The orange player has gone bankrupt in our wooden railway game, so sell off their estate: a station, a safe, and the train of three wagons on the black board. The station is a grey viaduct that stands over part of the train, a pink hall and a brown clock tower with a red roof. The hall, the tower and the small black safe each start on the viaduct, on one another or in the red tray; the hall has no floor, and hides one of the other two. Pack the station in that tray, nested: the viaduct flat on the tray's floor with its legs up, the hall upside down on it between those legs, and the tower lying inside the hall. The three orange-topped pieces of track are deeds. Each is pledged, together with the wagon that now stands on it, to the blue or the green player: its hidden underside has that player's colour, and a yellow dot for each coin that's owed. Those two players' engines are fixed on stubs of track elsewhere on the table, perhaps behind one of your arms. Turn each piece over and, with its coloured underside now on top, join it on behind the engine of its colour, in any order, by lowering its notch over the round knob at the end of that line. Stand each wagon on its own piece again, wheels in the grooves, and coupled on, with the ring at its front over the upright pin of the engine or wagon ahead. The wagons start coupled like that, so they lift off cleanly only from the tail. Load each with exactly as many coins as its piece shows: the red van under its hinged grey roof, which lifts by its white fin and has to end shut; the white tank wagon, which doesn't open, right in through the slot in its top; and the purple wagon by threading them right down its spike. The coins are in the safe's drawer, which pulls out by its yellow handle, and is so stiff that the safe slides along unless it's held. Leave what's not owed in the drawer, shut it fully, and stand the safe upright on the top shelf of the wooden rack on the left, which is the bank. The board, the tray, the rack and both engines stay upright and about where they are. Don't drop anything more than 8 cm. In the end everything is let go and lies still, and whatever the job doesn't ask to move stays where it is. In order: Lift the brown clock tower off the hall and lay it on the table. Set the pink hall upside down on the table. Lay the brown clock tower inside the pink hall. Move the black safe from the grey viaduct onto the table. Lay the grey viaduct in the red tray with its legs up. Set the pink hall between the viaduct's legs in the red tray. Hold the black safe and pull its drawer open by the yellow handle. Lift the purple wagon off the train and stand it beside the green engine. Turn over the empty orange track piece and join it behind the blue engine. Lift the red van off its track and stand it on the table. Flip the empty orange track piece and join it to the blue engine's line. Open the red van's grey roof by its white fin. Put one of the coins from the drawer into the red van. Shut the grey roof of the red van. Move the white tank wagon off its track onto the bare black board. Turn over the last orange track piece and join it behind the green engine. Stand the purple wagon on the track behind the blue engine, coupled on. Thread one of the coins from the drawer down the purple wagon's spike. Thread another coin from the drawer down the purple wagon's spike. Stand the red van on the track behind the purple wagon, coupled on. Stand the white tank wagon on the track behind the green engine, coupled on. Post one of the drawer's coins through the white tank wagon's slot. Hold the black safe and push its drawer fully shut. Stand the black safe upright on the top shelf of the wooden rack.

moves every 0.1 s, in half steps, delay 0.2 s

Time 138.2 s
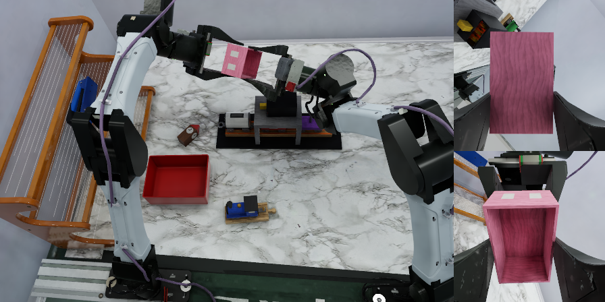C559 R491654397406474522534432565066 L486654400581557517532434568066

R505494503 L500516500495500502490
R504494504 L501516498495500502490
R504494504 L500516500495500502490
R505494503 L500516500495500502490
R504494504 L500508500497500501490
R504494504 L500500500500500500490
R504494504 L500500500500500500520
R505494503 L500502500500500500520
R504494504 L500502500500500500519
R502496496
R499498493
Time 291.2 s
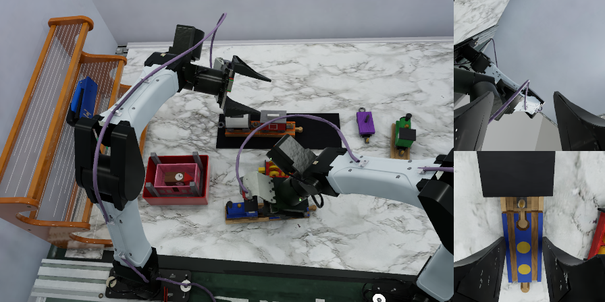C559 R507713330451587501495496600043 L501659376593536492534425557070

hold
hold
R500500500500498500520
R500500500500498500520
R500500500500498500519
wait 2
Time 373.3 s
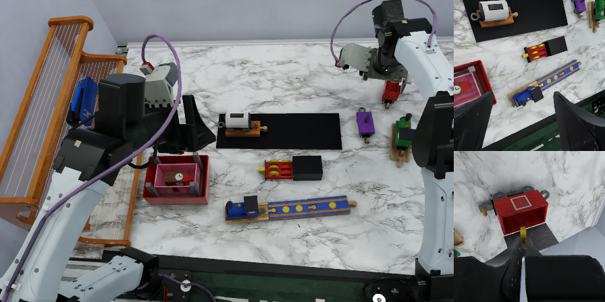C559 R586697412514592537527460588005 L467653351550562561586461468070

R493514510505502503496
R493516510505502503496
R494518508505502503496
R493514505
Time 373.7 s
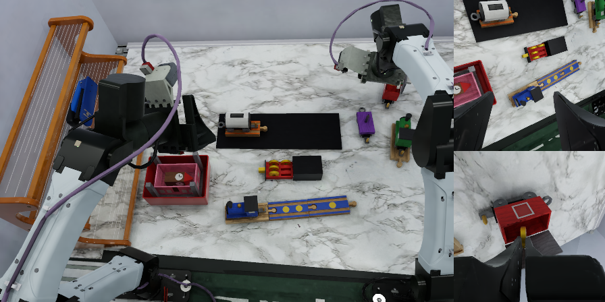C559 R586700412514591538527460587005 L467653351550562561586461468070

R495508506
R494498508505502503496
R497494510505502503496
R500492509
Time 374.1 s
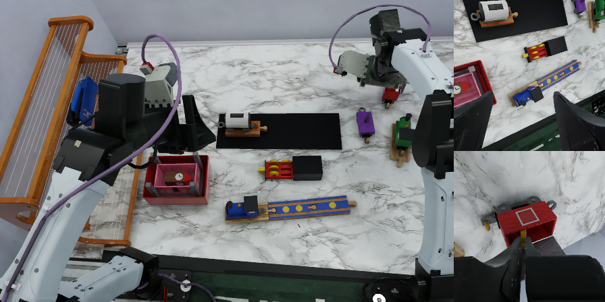C559 R586702412514591538527460587005 L467653351550562561586461468070

R500492509
R500492509
R500492509
R501492507
R501492507
R501492507
R500492509
R500492509
R500492509
R501492507
R501492507
R500492509
R501492507
R498496504502500501496
R498498499
R498498499500500500514
R498498499500500500510
R498498499500500500508
hold
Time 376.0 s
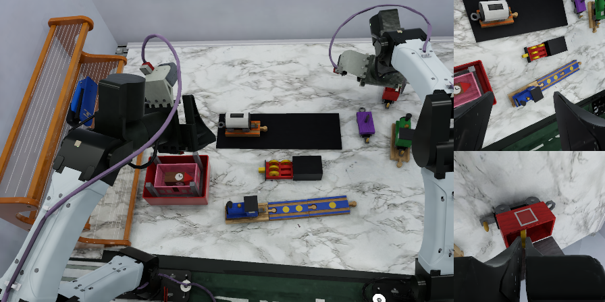C559 R586702412514591538527460587016 L467653351550562561586461468070

hold
hold
R495478488498500499500
R490458479496500498500
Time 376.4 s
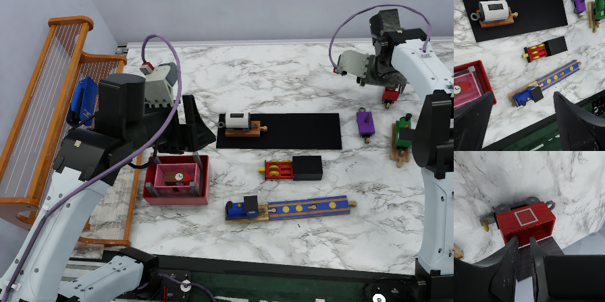C559 R586702412514591538527460587015 L467653351550562561586461468070

R490432475
R488406479
R513386487514522503500
R540382487522544505500
R564402489534568508494
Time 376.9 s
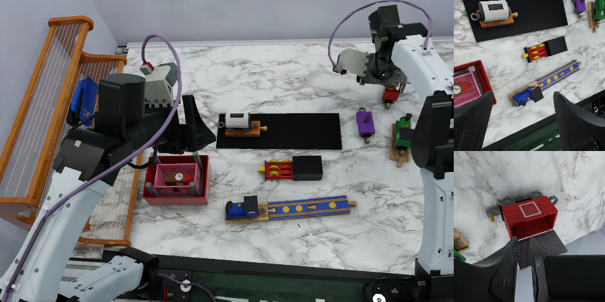C559 R585696410514592536528462588015 L467653351550562561586461468070

R580422493539584511494
R590444494545594514494
R590458498551596514500
R583474499557594515493
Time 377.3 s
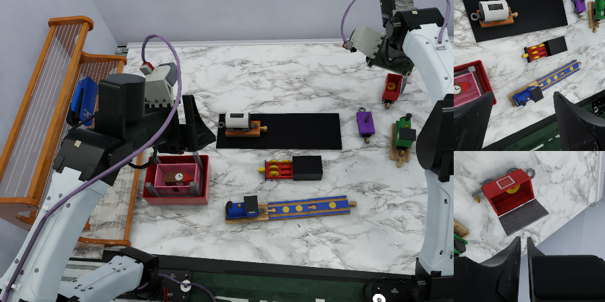C559 R592685410522588543554452569007 L467653351550562561586461468070

R576482500559592516495
R574492504565590517500
R573500510570588517500
R553528511553566511500
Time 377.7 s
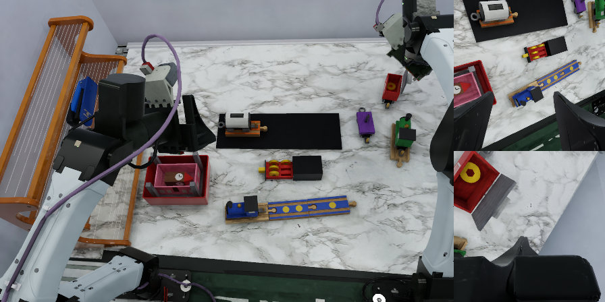C559 R604687408536581547580447530000 L467653351550562560586461468070

R534546517538542505500
R521526522527524500500
R516510517519516498500
R512486520517510497500
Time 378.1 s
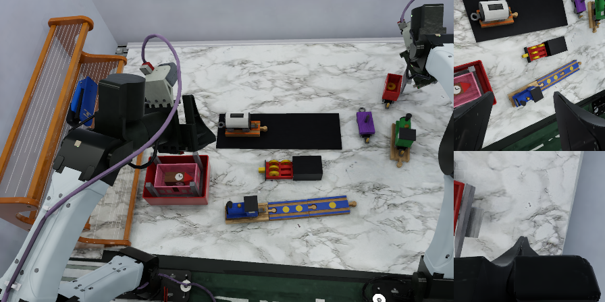C559 R609695407544575549586449501000 L467653351550562560586461468070

R509476518517506497500
R509478513513504497500
R509480509511504496500
R508484506509504496500
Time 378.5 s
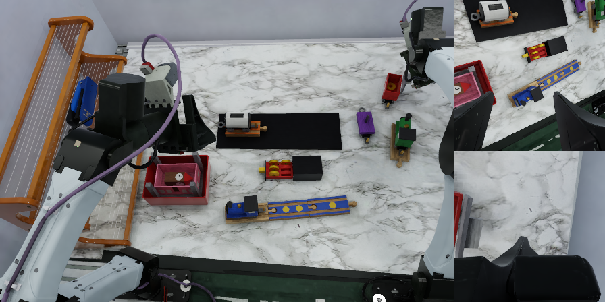C559 R609694409544573552586449498000 L467653351550562560586461468070

R508484506508504497500
R509484504508504497500
R509484504508504497500
R509484504508504497500
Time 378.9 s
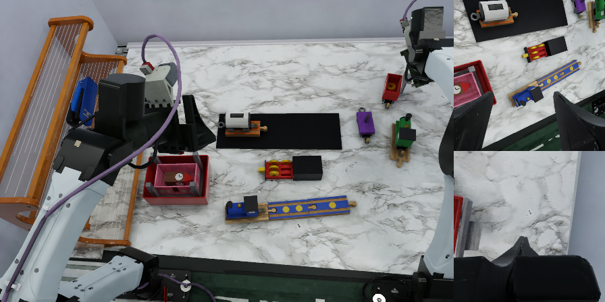C559 R609694409545573552586449497000 L467653351550562560586461468070

R509484504508504497500
R509484504508504497500
R509484504508504497500
R508486502506504496500
R507488499505504498500
R505490498
R506490496
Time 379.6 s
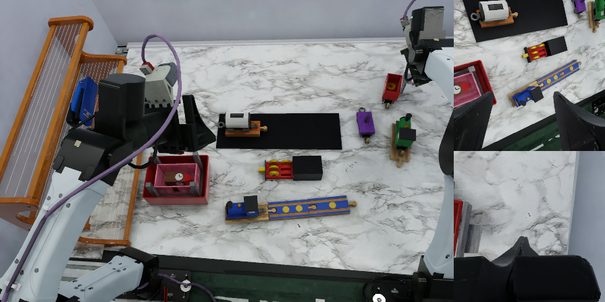C559 R610694410545572553586449496000 L467653351550562560586461468070

R505490498
R504490497
R504490497
R504490497
R504490497
R504490497
R504490497
R504490497
R504492497
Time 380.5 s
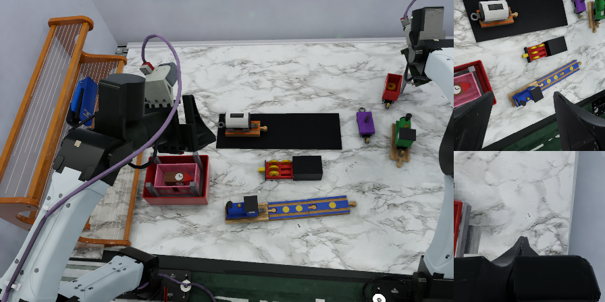C559 R610693410545571554586449495000 L467653351550562560586461468070

R502498496
R501502498
R501502498
hold
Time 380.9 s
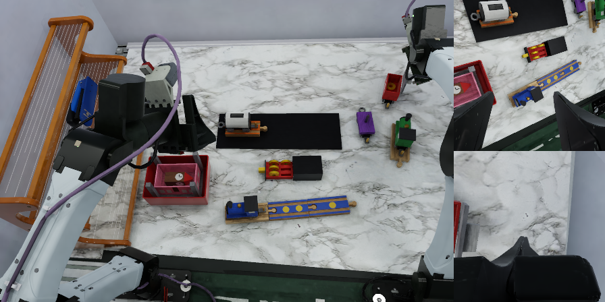C559 R610692410546570554586449494000 L467653351550562560586461468070

hold
R480506504496500498500
R458510508494500499500
R449510512494500499500
R437510518493498501500
R439518523
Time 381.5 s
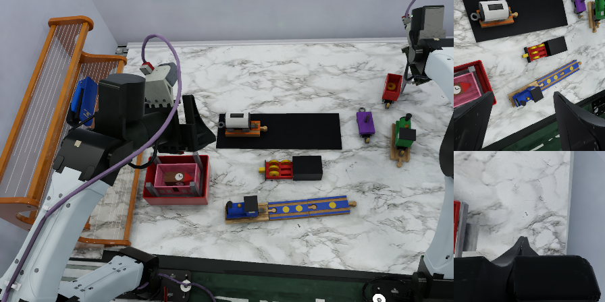C559 R608691410547570554585448493000 L467653351550562560586461468070

R448532519491500500500
R450544515489502499500
R449548512487502498500
R445544515489500499500
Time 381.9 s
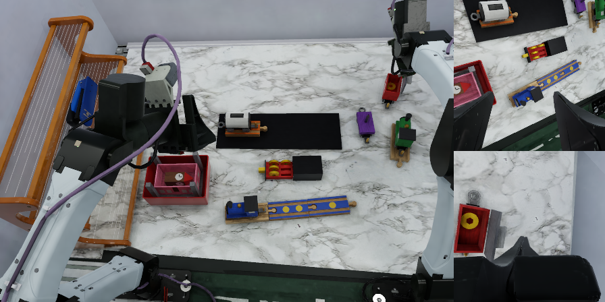C559 R600688414546569556585449492000 L467653351550562560586461468070

R445540517489500499500
R453544512489500499500
R463546511489502499500
R473550509491502500500
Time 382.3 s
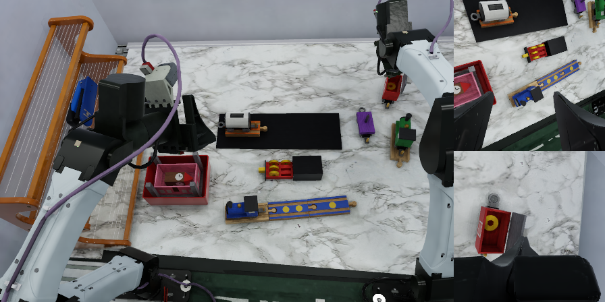C559 R592689417546569556586449493000 L467653351550562560586461468070

R476548512494502499500
R481542511494500499500
R484536510495500497500
R489532508495498497500
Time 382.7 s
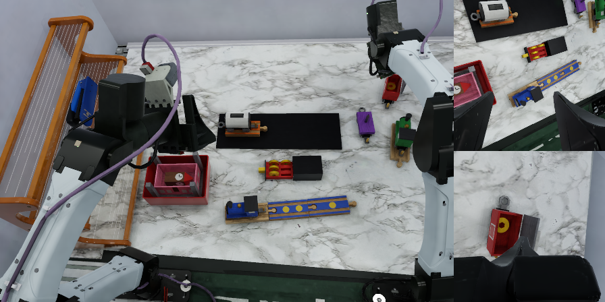C559 R590692417547569555586449492000 L467653351550562560586461468070

R495532506494500499500
R495532506494498499500
R495532506494498499500
R495532506494498499500
R495532506492498498500
R495532506492498498500
R495530506494498499500
R496524504
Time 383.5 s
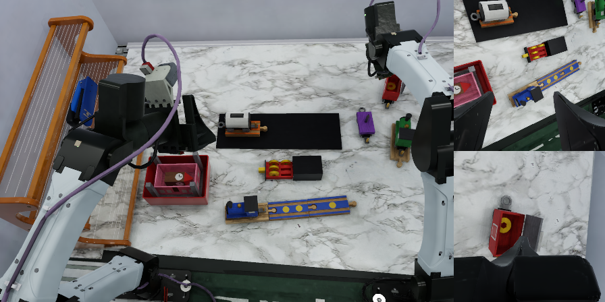C559 R590693417547569555585449492000 L467653351550562560586461468070

R496520504
R496520504
R496520504
R496520504
R496520504
R496514504
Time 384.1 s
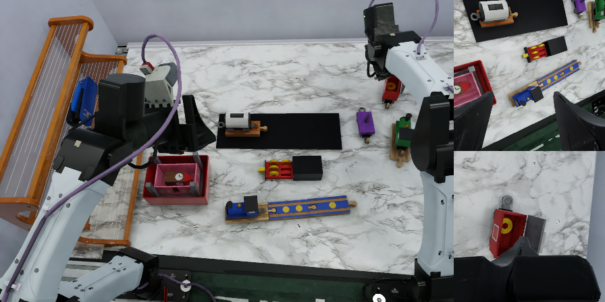C559 R590694417547570554585449492000 L467653351550562560586461468070

R496506503
R496496503
R496492503
R496492503
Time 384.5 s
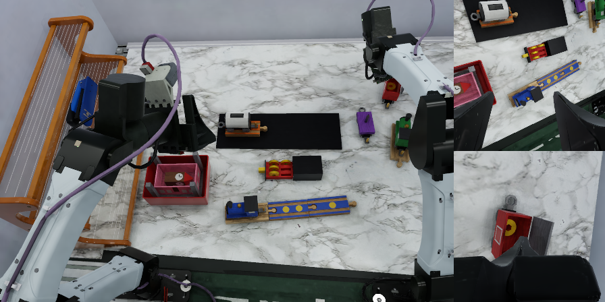C559 R589697417547571553585448493000 L467653351550562560586461468070

R496492503
R497492501
R497494501
R497494501
R496494500
R497494501
R502474496498500499500
R506456492495500497500
R504470493494498499500
R499496488492498498500
R497528483490498497500
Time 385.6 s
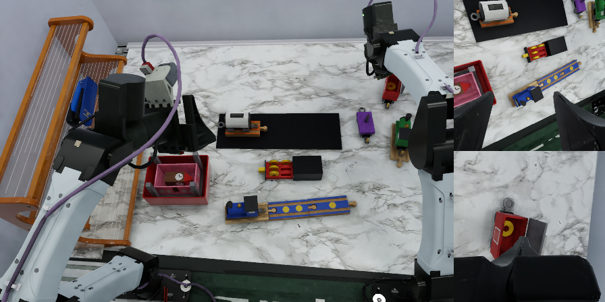C559 R589691419547569555585449492000 L467653351550562560586461468070

R496536482489498499500
R493540483491498500500
R490536488
R487534494497498501500
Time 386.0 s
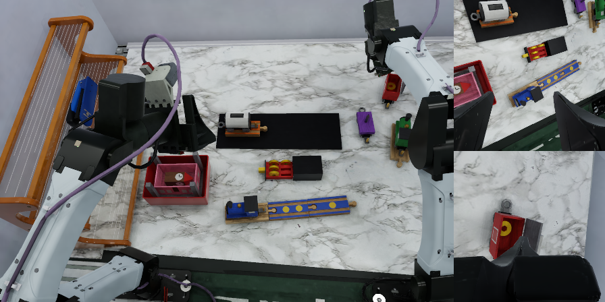C559 R589693418547570554585448493000 L467653351550562560586461468070

R487526494
R489524495
R495516493
R501510494
